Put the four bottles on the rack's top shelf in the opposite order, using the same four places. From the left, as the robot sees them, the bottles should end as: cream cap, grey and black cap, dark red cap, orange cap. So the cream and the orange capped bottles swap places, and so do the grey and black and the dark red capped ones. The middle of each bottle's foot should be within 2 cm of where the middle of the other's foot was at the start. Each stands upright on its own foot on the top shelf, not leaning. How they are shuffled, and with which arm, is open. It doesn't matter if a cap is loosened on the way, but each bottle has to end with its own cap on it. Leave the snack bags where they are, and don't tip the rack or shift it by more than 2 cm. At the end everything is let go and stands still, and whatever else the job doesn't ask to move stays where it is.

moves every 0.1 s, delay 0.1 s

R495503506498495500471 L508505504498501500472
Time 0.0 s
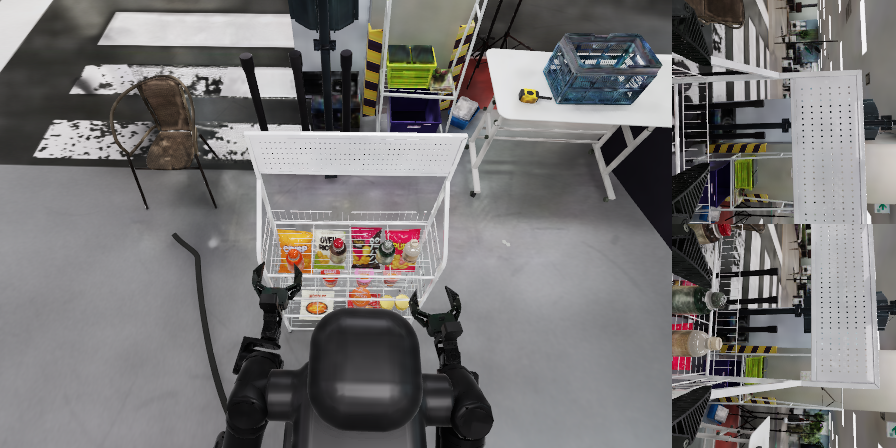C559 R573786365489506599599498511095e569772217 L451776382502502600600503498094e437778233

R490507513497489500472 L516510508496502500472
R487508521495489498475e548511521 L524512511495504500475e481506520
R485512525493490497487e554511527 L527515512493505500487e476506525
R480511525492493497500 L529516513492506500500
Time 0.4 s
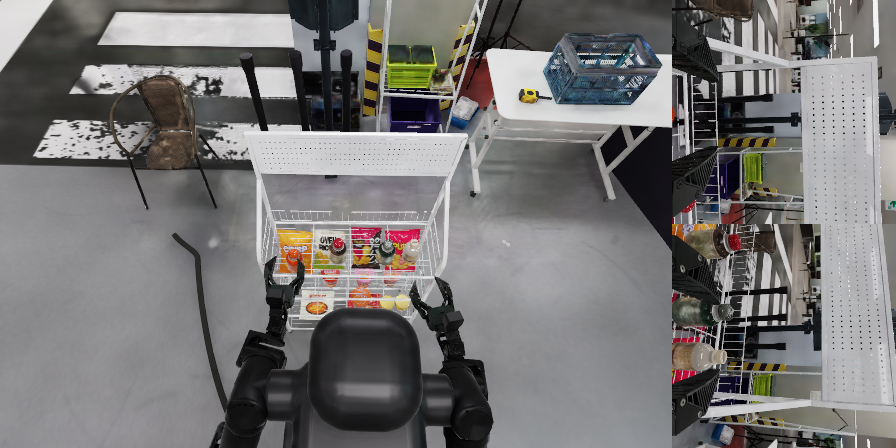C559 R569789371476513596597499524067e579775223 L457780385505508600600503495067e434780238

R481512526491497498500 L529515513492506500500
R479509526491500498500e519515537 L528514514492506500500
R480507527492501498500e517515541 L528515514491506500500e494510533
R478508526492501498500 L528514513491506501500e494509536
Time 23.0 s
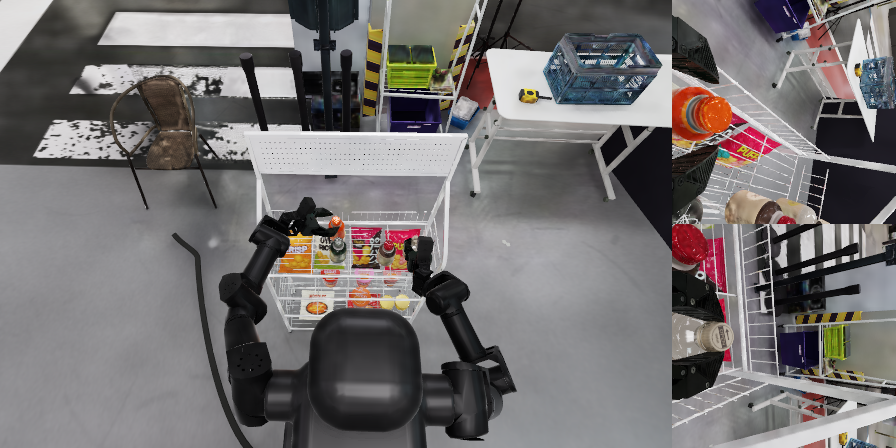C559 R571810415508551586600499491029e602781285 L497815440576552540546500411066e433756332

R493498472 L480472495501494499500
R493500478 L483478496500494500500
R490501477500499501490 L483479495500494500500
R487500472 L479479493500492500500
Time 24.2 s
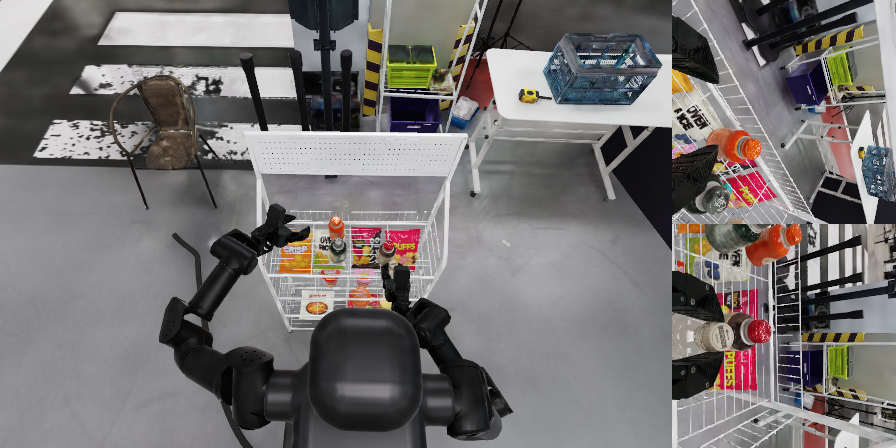C559 R545809390501551586600499500029e596786270 L464796425547557568582500443066e399754306

R464501500500494500490 L477494476498487500500
R464502501500494500490 L474494477498486501500
R464501502500493500490 L478493475499486501500
R463502502500493500490 L479494474499486501500
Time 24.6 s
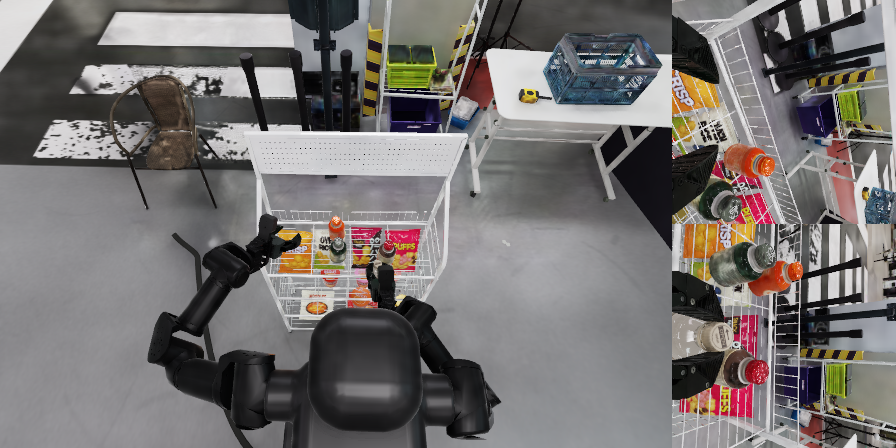C559 R530809390493551586600500508028e591788275 L453794414531559574592500462066e395755295

R464502503500493500490 L481495472498486501500
R462502502499491500490 L481494472498486501500
R464501503500491499490 L483495471499487501500
R464501503500491500490 L485496470499487500500
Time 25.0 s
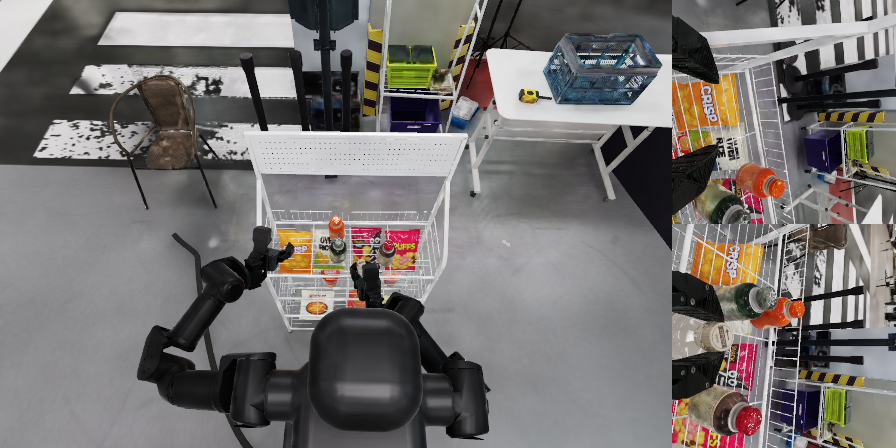C559 R517809391485551585598500518028e586788280 L446793404516562577598500480066e392755287

R463502502500490500490 L487499468498487500500e500506474
R464502502500490500490 L488499469499488500500e502508474
R465502503500490499490 L490500468499488499500
R465502503500489499490 L490500467499489499500
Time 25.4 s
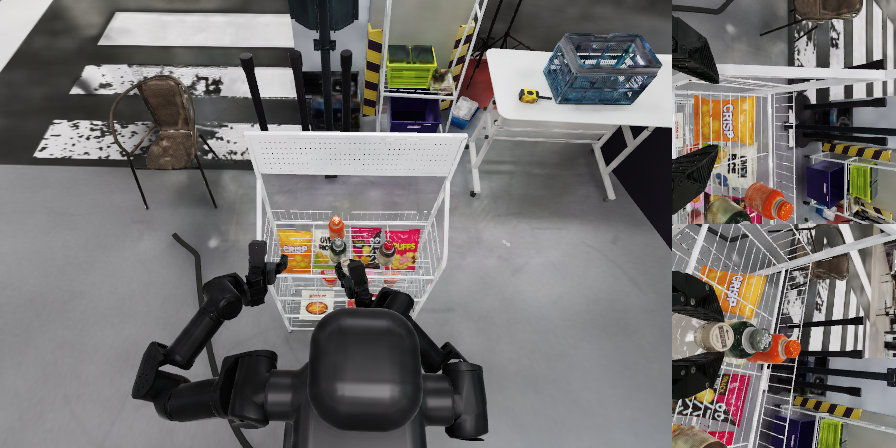C559 R502809392473551582595500532028e583788288 L440794391501564577600500499066e391757276

R465502505500489500490e496492526 L491501468500490499500
R465502507500489500490e496491527 L491501469500491500500
R465502509500488499490 L494501476500493500500
R466502509500488500490 L495499485501495500500
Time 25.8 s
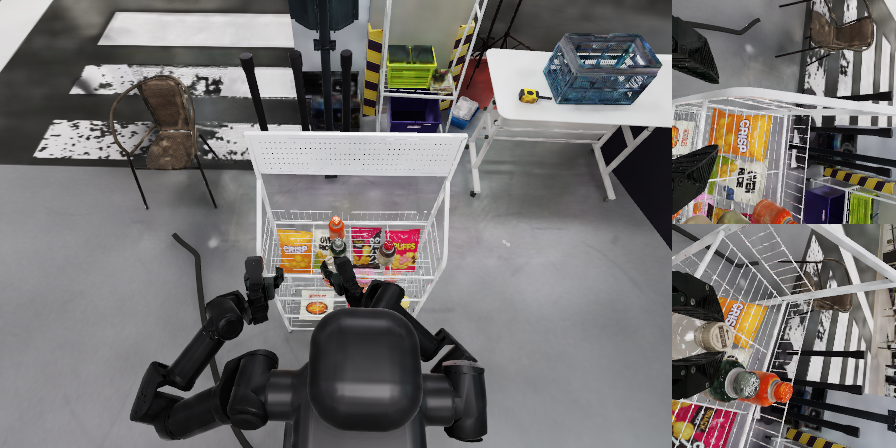C559 R488809394460551576588500547028e580785297 L436795378490565575599500512066e393759265

R467503510500489500490 L497499493
R467503511500489499490 L499498498
R466502511501489499490 L499498501
R467502512501489500490 L499498501
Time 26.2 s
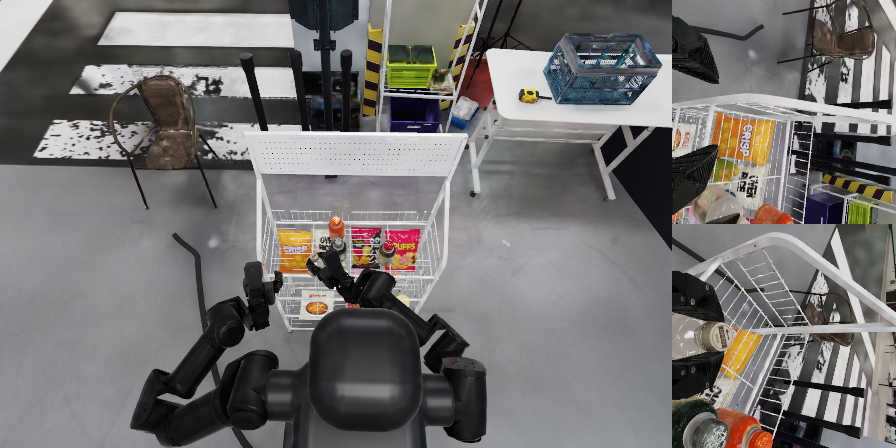C559 R473810397447551568579500561028e575781307 L435795375488565575599500515066e394760261

R468505511500490500490e489482528 L499498501
R472506511500491499490e489481526 L499498501
R483504508500494499490
R486506506500496500490
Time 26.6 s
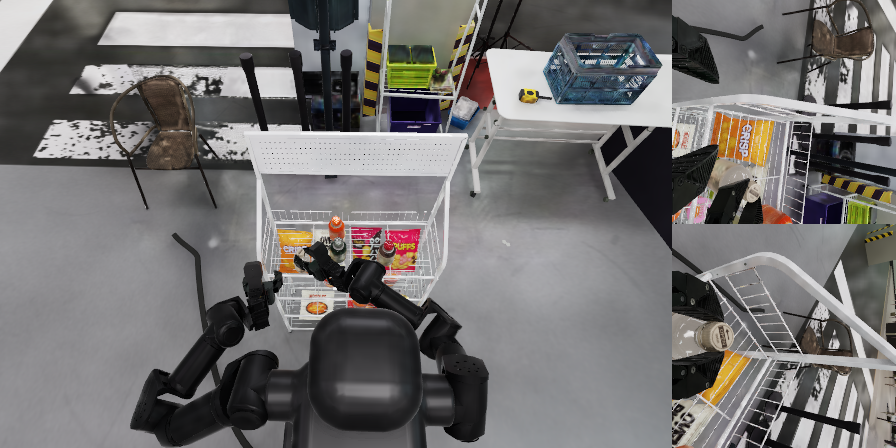C559 R461811401438551560570500572028e570775316 L435794375488564576599500516066e394760261

R486509506500496500490
R486509505500496500490
R493505504e499491510
R496506502500499500490e501492509
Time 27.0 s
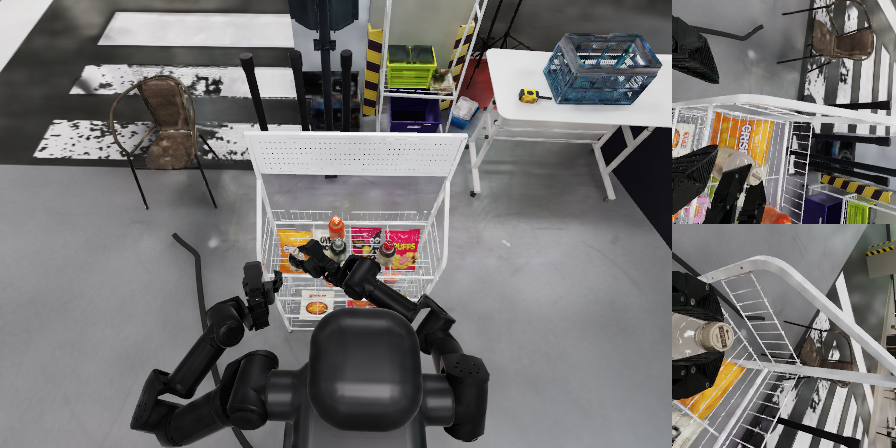C559 R456814403435551556566501575028e567772319 L435794375488564576599500516066e394760261

R498508503501498499490
R497510501
R496508501
R497505500
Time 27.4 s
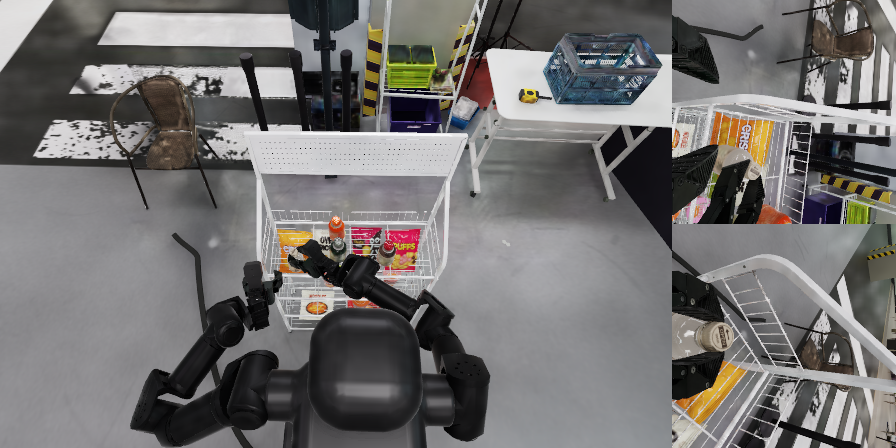C559 R454816404434551555564500577028e566770321 L435794375488564576599500516066e394760261

R499506500500499500490e501495505
R499507500e502494506
R501507502
R501504501500500500538
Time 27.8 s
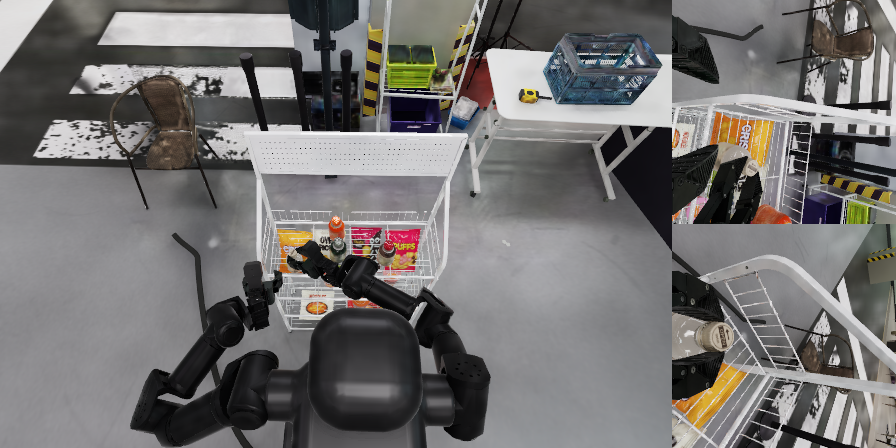C559 R454819404434551555564500577028e566769323 L435794375488564576599500516066e394760261

R501503500500500500538
R501503500500500499533
R501504499500500499515
R501504499
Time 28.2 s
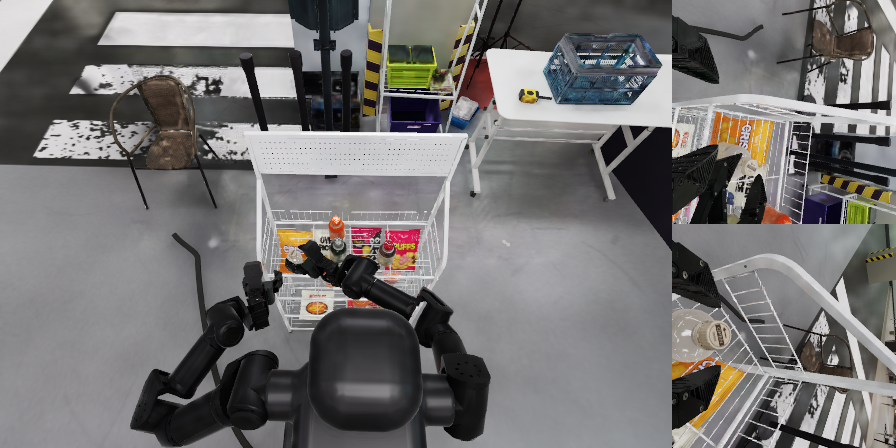C559 R453818404433550555564500577064e566769323 L435794375488564576599500516066e394760261

R502505499
R502504499
R501503499
hold
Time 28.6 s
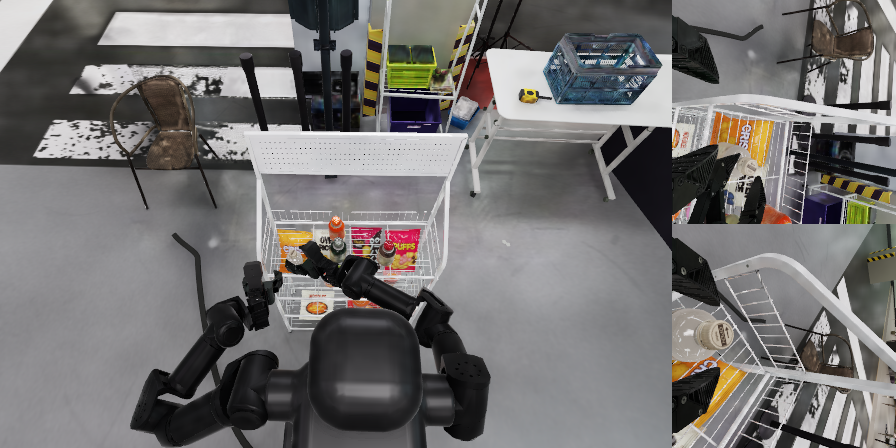C559 R454819404434551555564499577066e566769323 L435794375488564576599500516066e394760261

hold
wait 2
R505492496499501500500
R511483493499502499500
R519475493499504499500
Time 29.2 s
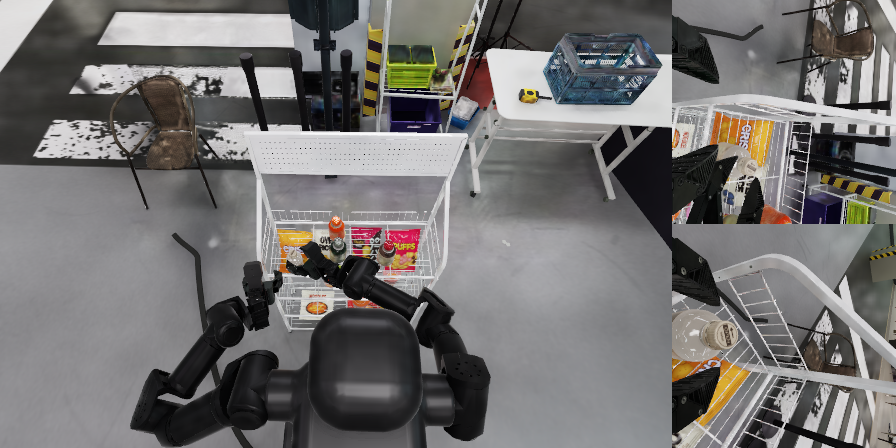C559 R455818403435552555564500576066e568769322 L435794375488564576599500516066e394760261

R523472494499506499500
R527477502498507499500
R527482509498508499500
R530488517498509498500
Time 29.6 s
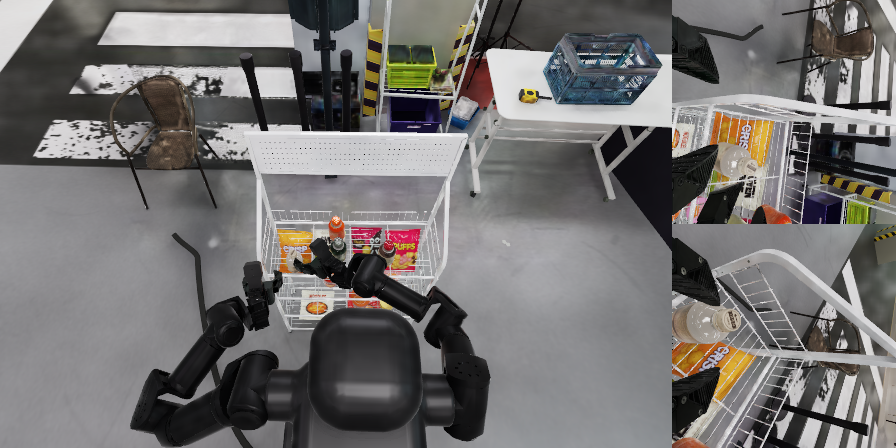C559 R466810402442555560571500570066e575769322 L435794375488564576599500516066e394760261

R528491519497509498500e507491507
R528493522497510498500e505490508
R529494525498511497500
R529496523497511497500
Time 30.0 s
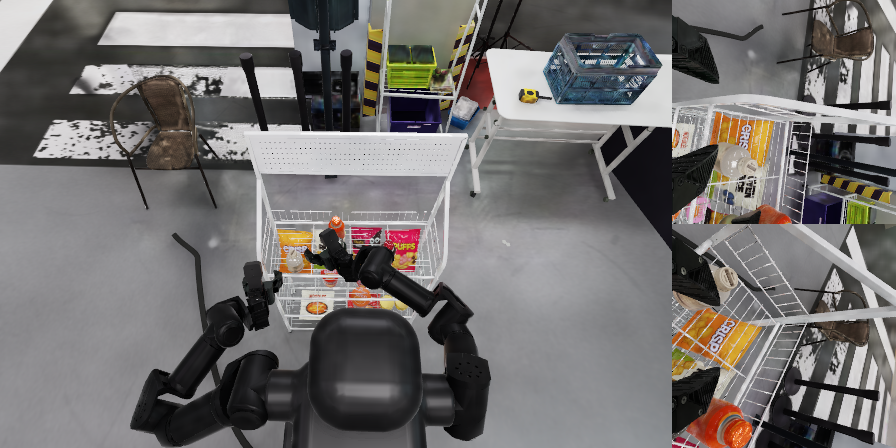C559 R477807410452559565580500560066e578766324 L435794375488564576599500516066e394760261

R528495523497510498500
R527495524497510499500
R527496523497510499500
R516497514498506499500
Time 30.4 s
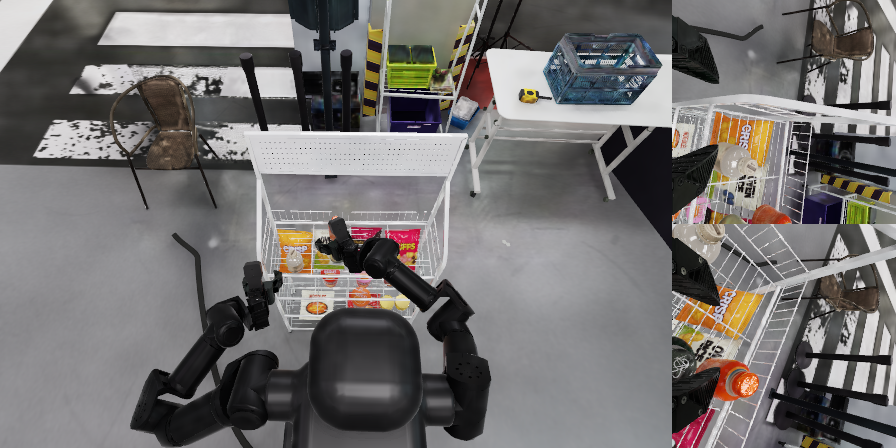C559 R489806419464564568588500547066e577764326 L435794375488564576599500516066e394760261

R513497512498504499500e503490508
R514498512498504499500e504489508
R518497515499505499500
R509499508
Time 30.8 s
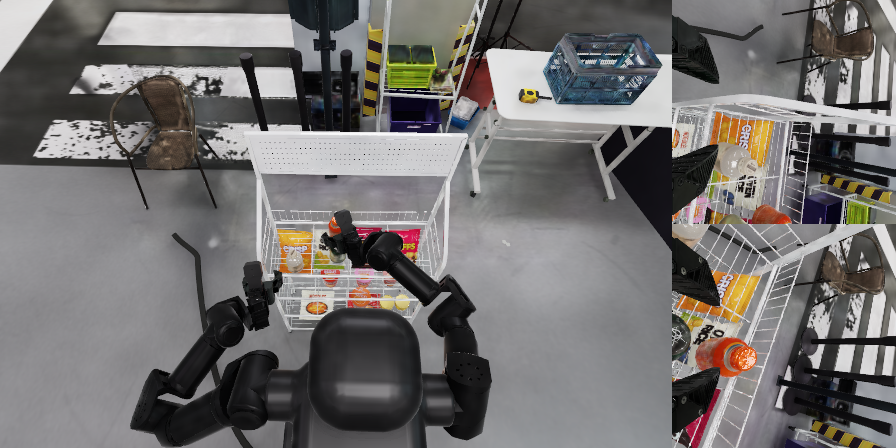C559 R495806424469566568591500541066e578761328 L435794375488564576599500516066e394760261

R506499508500502500500
R506499508500502500500
R506499508
R505498508499502500500e502491506
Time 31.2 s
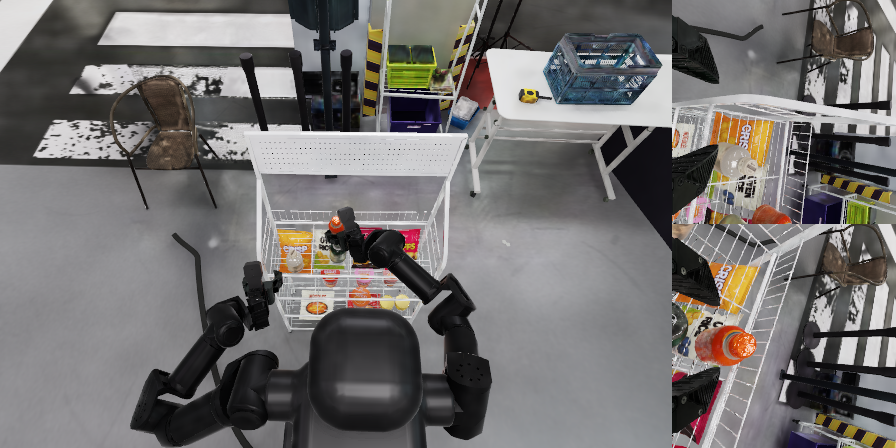C559 R498807426472567568592500538066e578760329 L435794375488564576599500516066e394760261

R505498507e502490506
R504500507
R501503506500501500500
R500503505
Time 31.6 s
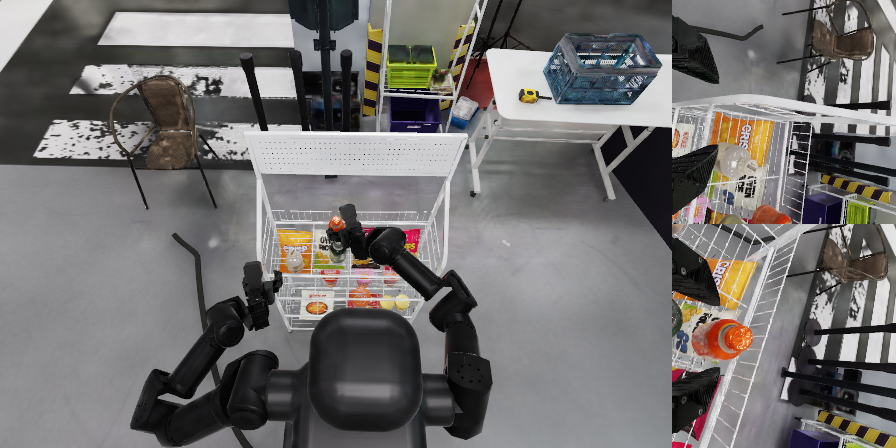C559 R499807429473568568593500537066e578758330 L435794375488564576599500516066e394760261

R499500503
hold
R499498501
hold
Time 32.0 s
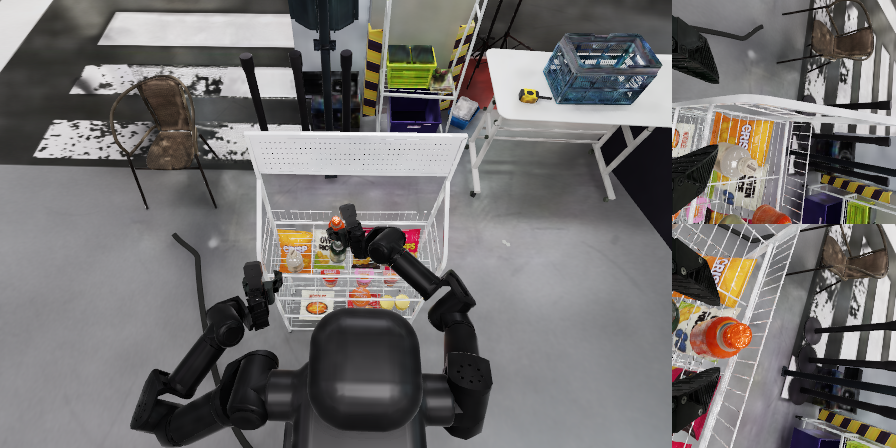C559 R499808430473568568593500536066e577758331 L435794375488564576599500516066e394760261

hold
R497505507
R495512514
R495517516500501499500
R496517517
R496515514
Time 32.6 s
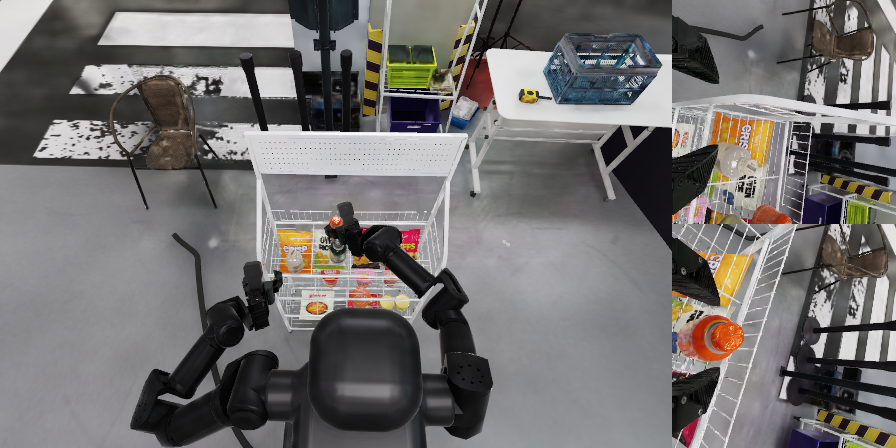C559 R497812435473567569593500536066e572756332 L435794375488564576599500516066e394760261

R498513513
R499510509500501499488
R499507507500501499488e492491505
R500504504500500500460e498491505
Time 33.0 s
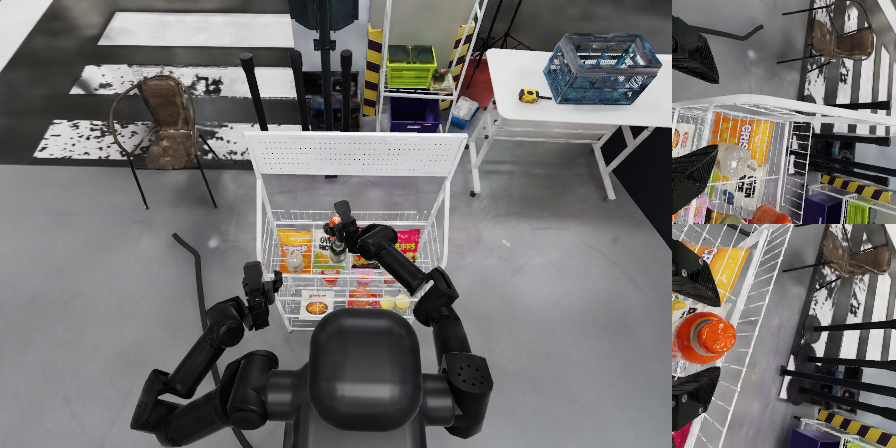C559 R495817439474568569594500535061e566755334 L435794375488564576599500516066e394760261

R502501502500500499460
R502501500500500499465
R501500500500500500481
R500494500500500500481
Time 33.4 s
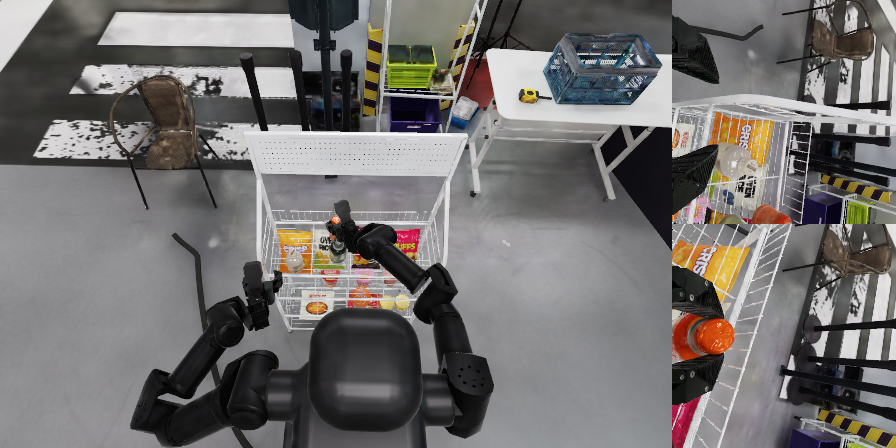C559 R495817440475568569594499535034e565752335 L435794375488564576599500516066e394760261

R500488500500500500481
R499480501
R499473502
R498480502
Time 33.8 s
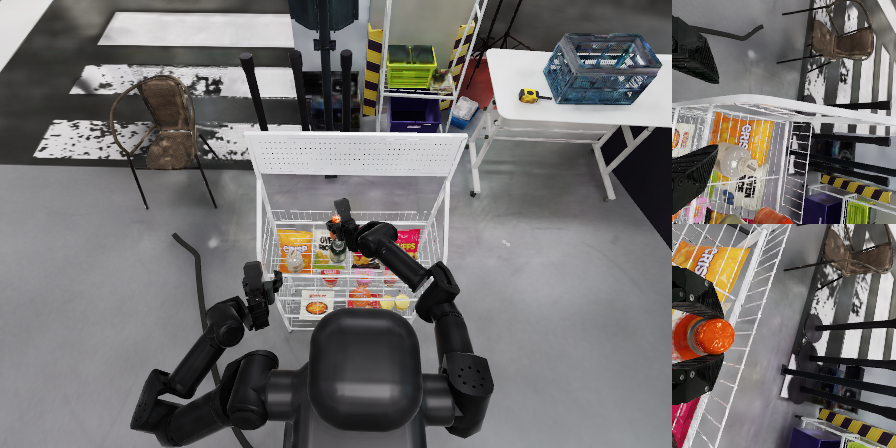C559 R496814439475568569594499535034e567751335 L435794375488564576599500516066e394760261

R498490503e502493503
R499497501e501495503
R501497502
R500496502
